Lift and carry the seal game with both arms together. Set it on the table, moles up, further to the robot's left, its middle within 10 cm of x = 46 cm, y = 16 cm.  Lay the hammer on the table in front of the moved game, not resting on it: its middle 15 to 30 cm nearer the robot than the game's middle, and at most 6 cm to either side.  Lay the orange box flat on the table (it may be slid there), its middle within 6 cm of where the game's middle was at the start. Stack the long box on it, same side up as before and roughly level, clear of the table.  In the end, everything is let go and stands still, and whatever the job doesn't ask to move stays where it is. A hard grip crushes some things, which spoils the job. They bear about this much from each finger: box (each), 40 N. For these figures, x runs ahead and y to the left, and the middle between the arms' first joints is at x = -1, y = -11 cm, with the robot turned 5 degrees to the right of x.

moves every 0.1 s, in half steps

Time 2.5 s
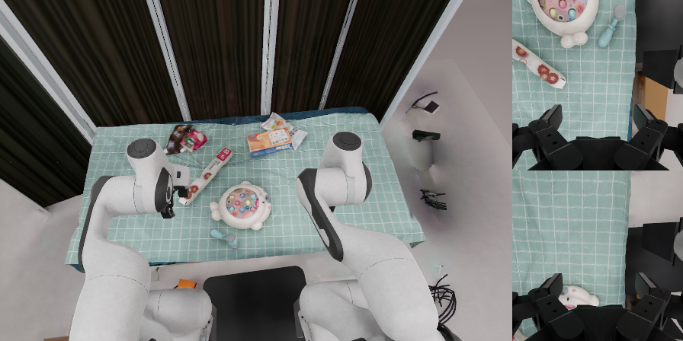C560 R558738359501600500506500400085e565654241 L433737354499600501505502400085e441654236

L504516518500492500500
L507532538500484500500
L514558571500474500500
L519570589499468499500
L520578602499464499500
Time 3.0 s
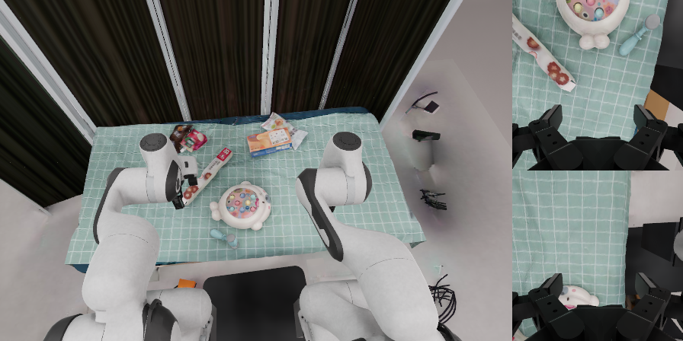C560 R558738359501600500506500400085e565654241 L435747366500600502522502403085e441648250

L520580602499462499500
L519580603500462500483
L522578603500462500483
L520578605499460501487
L519580603499460501495
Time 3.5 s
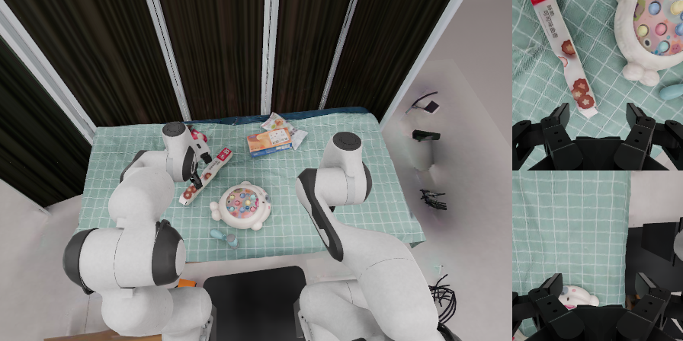C560 R558738359501600500506500400085e565654241 L441770394500600500559500419068e439649291

L519580603500462500500
L520580602500462500500
L517584588499468501500
L514588573499474501500
L506574540500486500500
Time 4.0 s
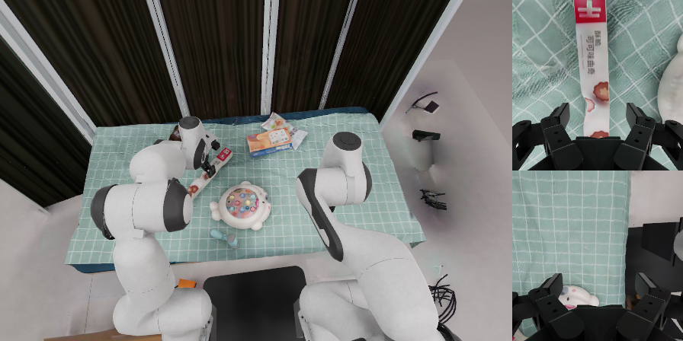C560 R558738359501600500506500400085e565654241 L445792416500600500580500439068e438661318

L501556518
L497520503
L500504503
hold
hold
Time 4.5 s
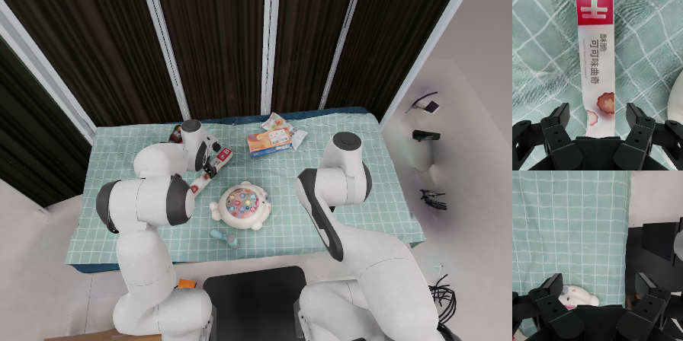C560 R558738359501600500506500400085e565654241 L445797417500600500580500440068e437664323

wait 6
L499520499500496500500
L499538496
L500546497500496500500
L500536500
L500520503
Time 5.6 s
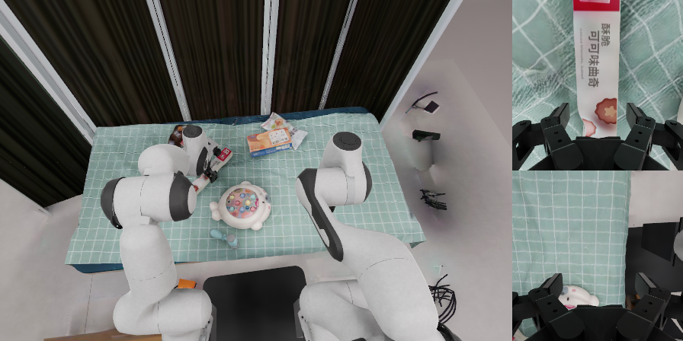C560 R558738359501600500506500400085e565654241 L445805416500600499582499442068e438668327

L500518503
L500512500501500501460
L500504503503500500460
L500496503501500499460
L499498499500500500460
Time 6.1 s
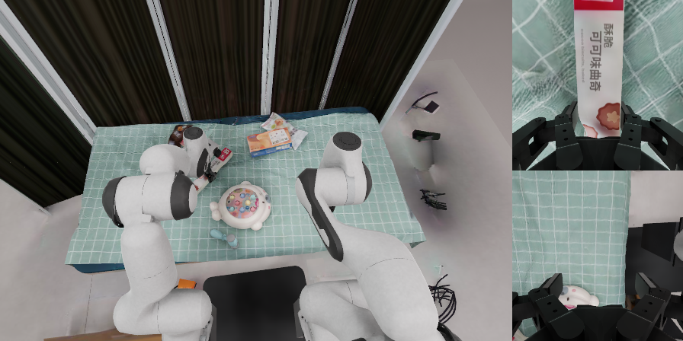C560 R558738359501600500506500400085e565654241 L445807416500600500582500442042e438669328

L500500497500500500460
L501500499500500500462
L501500499500500500468
L501500499500500500468
L501500499500500500468
hold
L501478501
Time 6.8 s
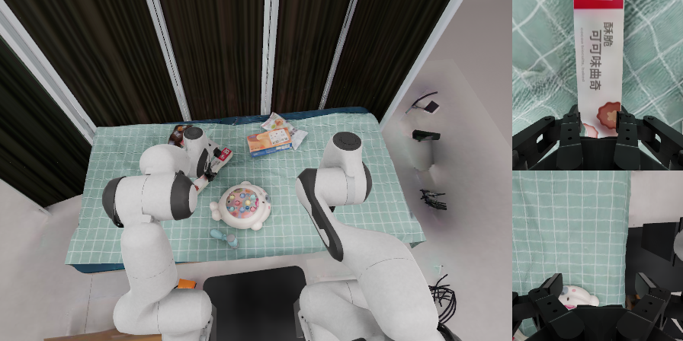C560 R558738359501600500506500400085e565654241 L445807416499600500582500442032e438669328

L503456503
L520444534500486500490
L537448562499472499490
L554480593500466500490
L557502604499462501490
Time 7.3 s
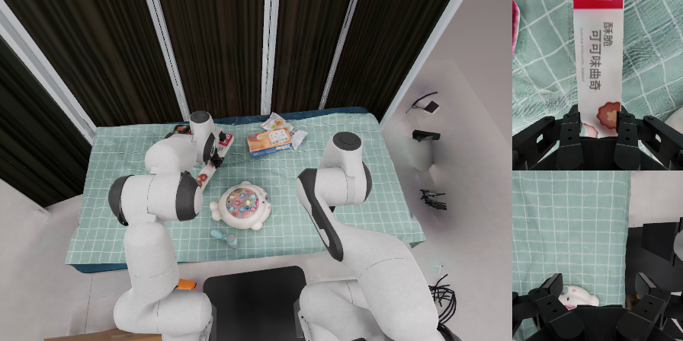C560 R558738359501600500506500400085e565654241 L454797429500600500592500461033e442670329

L541528586499468501490
L530538566499478501490
L510534532500488500490
L501526513
L497514503
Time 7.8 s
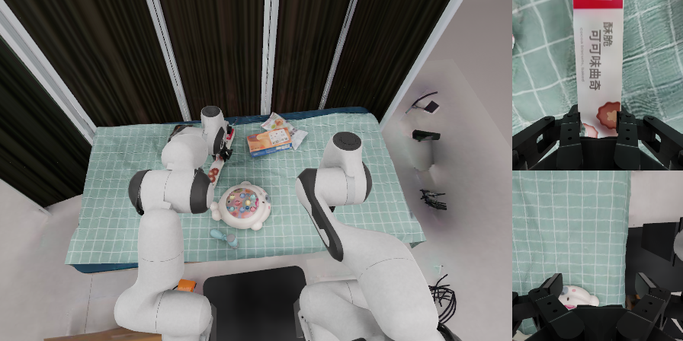C560 R558738359501600500506500400085e565654241 L459806440500600499597500474033e446682339

L496514504
L499508504500500500527
L499502504500500500527
L499500504500500500527
L499498504500500500520
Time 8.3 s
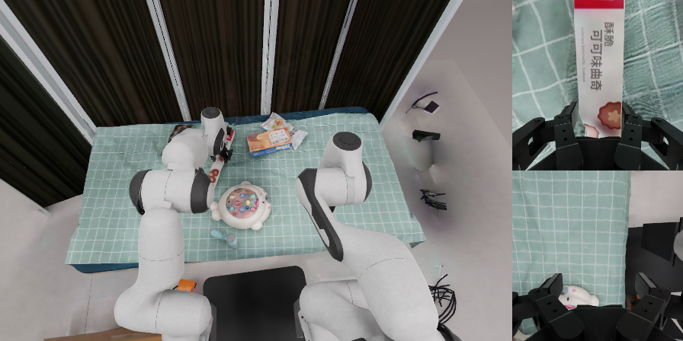C560 R558738359501600500506500400085e565654241 L459807440500600500597500474048e446683339

L499498504500500500512
hold
hold
hold
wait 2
R486516500500484500500 L500478500
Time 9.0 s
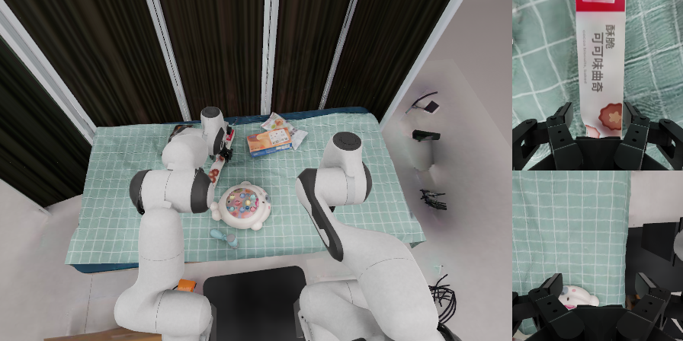C560 R558738359501600500509500400085e566654242 L459807440500600500597500474060e446682339

R472532500500468500500 L500454500
R446560500500448500500 L500428480500510500500
R436574502500434500500 L500422458500518500500
R426584503500426500500 L500448421500530500500
R425588502499422501500 L500472404500540500500
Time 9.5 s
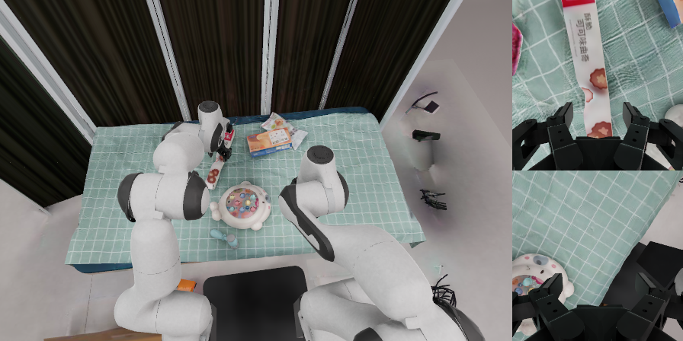C560 R542755359501600500561500421085e570651250 L459792431500600499590500457060e445670329

R424588503499422501500 L500498387501546499500
R424588503499422501500 L500506384503548500500
R424586503500420500500 L498510380503550500525
R424586503500420500500 L500510381503550500525
R424588503500420503500 L500510384501550499522
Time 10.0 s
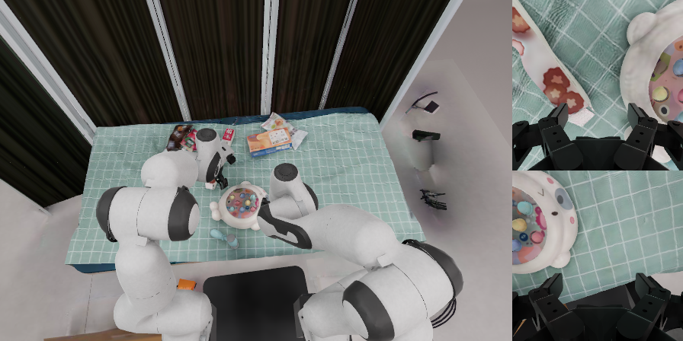C560 R522778358501600500599499485085e565646273 L460794401500600499562500421076e442657312

R424588506499420501500 L501510385501548499513
R428580504499428501500 L501508394501544499505
R431572504499434501500 L501508402503542500500
R452552503500450503500 L500504426503532500500
R466538503500466500500 L500504446500522500500
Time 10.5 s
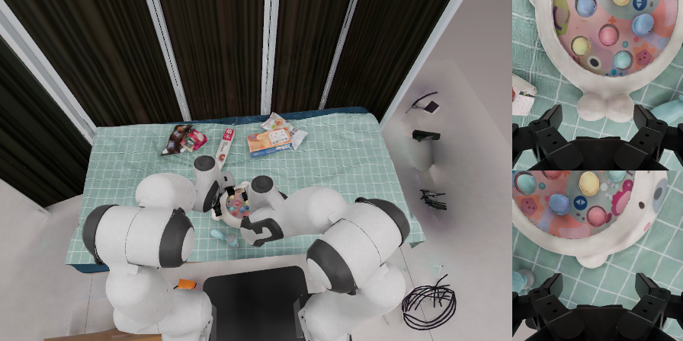C560 R506795358500600500592500540085e552648294 L460796378500600500531500405085e442651299

R486516503500484500500 L499500476500510500500
R493504501 L500500494
hold
hold
hold
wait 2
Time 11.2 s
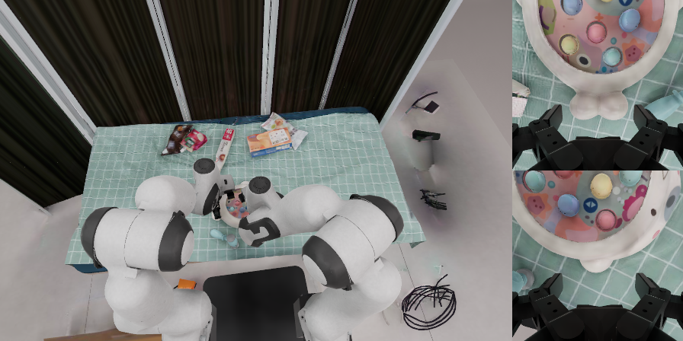C560 R504797359500600500589500547085e550649296 L460796375500600500527500404085e443650297

hold
hold
R497510497500500500479 L497512497
R493520496500502500479 L494526497
R492536497500502500482 L496536499
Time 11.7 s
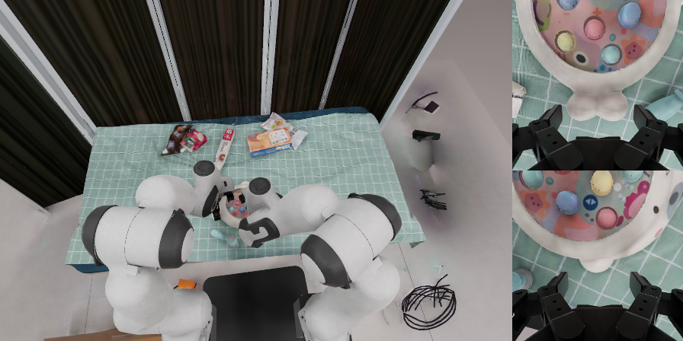C560 R504798358500600500589500546072e549650297 L459798375500600500527500404085e442651299

R492544500500500500491 L499536501
R494538503 L500528503
R494530503 L500524503
R496522501 L500524503
R497522500 L500522503
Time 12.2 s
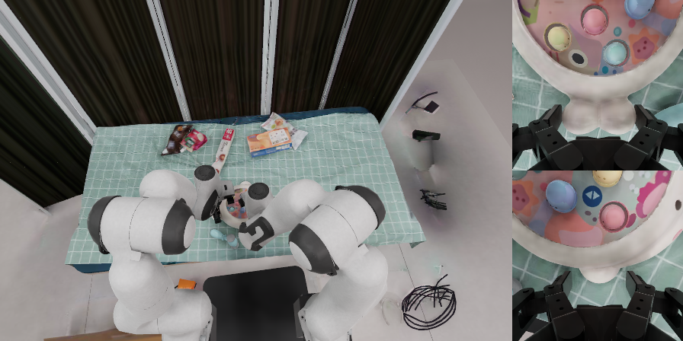C560 R504807358500600499589500546064e544653304 L459806374500600500527500404085e442654306

R497514503501500501460 L500512503500502500460
R497506503501500501460 L500504503500502500460
R497500503500500500460 L500500503500500500460
R497502500500500500460 L500500503500500500460
R497502500500500500460 L499500501500500500460
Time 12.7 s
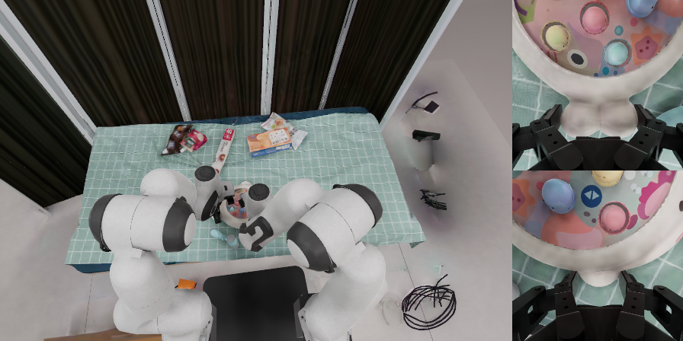C560 R504808358500600500589500546048e543654305 L459807375500600500527500404083e442654307

R497502500500500500460 L499500501
R497502500500500500460
hold
R499480499 L501478501
R499458499 L501456501
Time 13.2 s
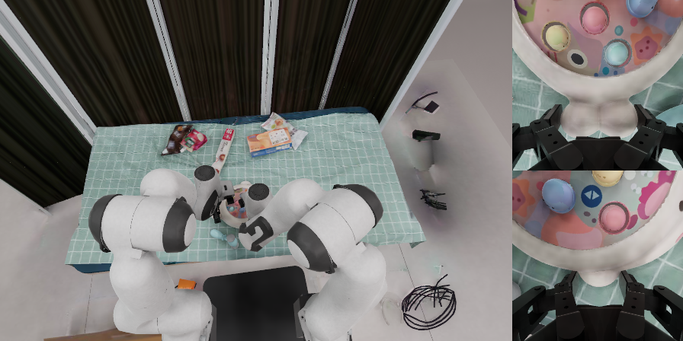C560 R503806358500600500589500546048e544653304 L459805375500600500526500404083e442653305

R490422499 L492422500
R480404497 L483404497
R442424499 L443424497
R411452502 L412452500
R385488502 L387488500
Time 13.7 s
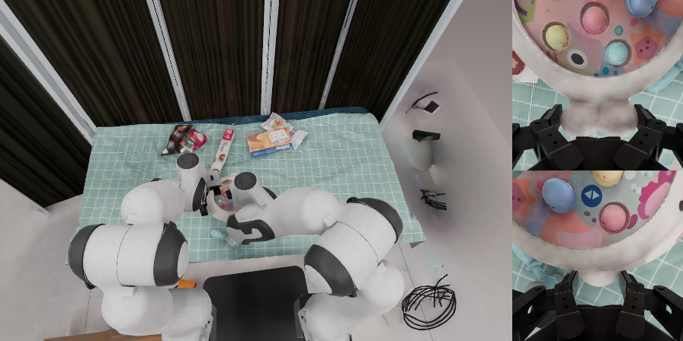C560 R490789359499600500589500546048e548649294 L445788375500600500527500404083e440648289

R388500505 L388500502500498500490
R393500506499498499490 L393500503
R391500507 L393498506
R388500507 L390498506500498500490
R388500507 L390498506
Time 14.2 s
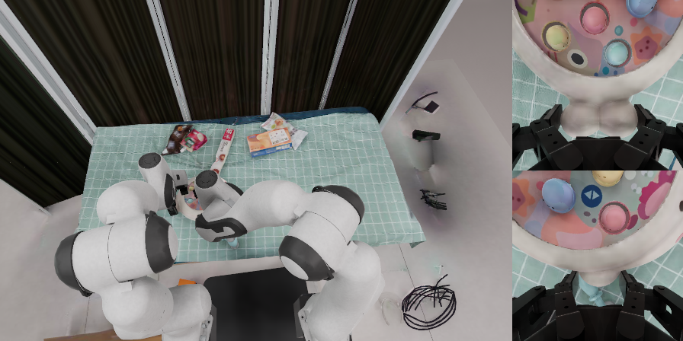C560 R460789360499600500588501548047e535656303 L416788376500600500528500404083e434648290

R391500507501498499490 L391500505
R391498507 L391498505
R391502507 L393500506500498500490
R394504507 L393504506
R411528507 L412528506
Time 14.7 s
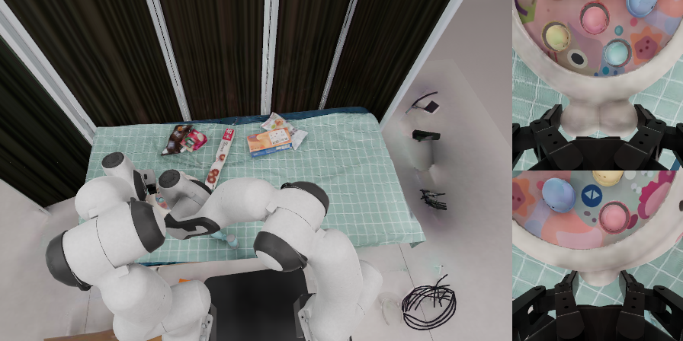C560 R435790361499600500587501549047e522665310 L390788376499600500529500404083e428650295

R429550506 L431550504
R466568506 L466568506
R484570507 L486568506
R500550506 L500548503
R501534504 L500532503
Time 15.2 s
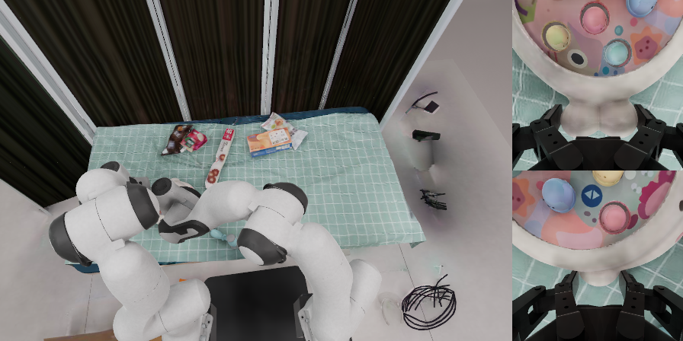C560 R425806361500600499588501548047e512677316 L380804377499600500529500404083e421657309

R500518503 L499518501
R500516503 L501516501
R501510504501498499520 L501508501501498499514
R501504504501498499520
R501504504500500500520
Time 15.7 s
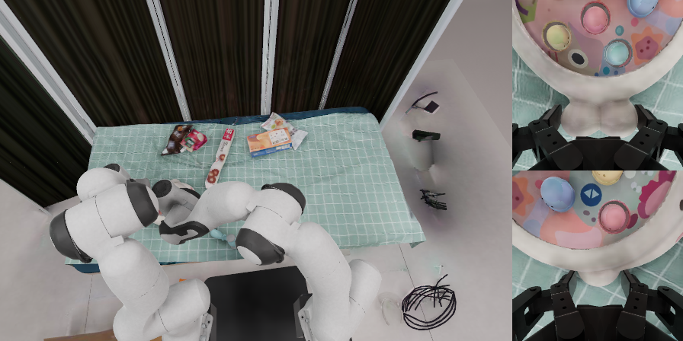C560 R425808362500600500587500549058e511679316 L380806377500600500530500405085e420659311

R500502503500500500514
R499498501500500500505
hold
hold
hold
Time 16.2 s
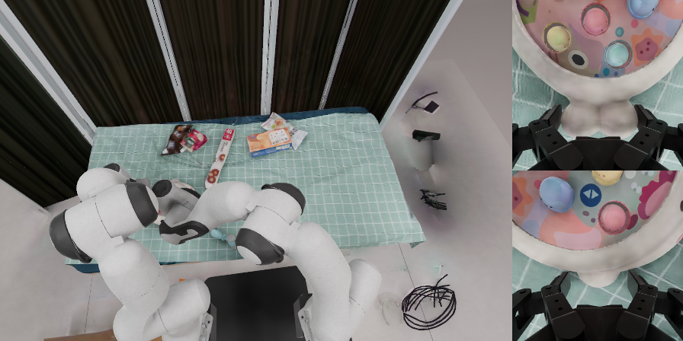C560 R425808362500600500587500549067e512678316 L380806377500600500530500405085e420658310

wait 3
R501474501 L500480500
R501448501 L500462500
R518414518503502500500 L511440494497504500500
R535404532 L523436489497506500500
R567438566504506499500 L542442483499510499500
